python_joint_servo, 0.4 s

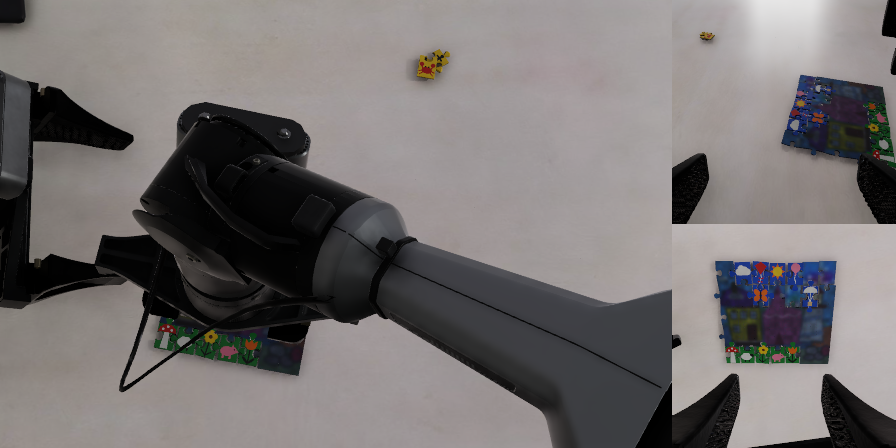R joints 57 112 -81 0 64 68, 203 15 88, 0 0 -100, -20 -98 0, 53. L joints 0 116 -45 99 -63 -25, 288 108 42, 3 -86 -50, -100 -5 3, 99. Camera 19 -10 831, 31 -6 -95, -1 -100 6
right.servo_j([0.992, 1.949, -1.417, -0.007, 1.124, 1.188])
right.gripper.move(0.053)
left.servo_j([0.002, 2.029, -0.779, 1.727, -1.108, -0.438])
left.gripper.move(0.099)

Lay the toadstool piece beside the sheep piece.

right.servo_j([0.973, 1.928, -1.382, -0.012, 1.115, 1.162])
right.gripper.move(0.100)
left.servo_j([0.033, 2.001, -0.756, 1.735, -1.146, -0.423])
left.gripper.move(0.100)
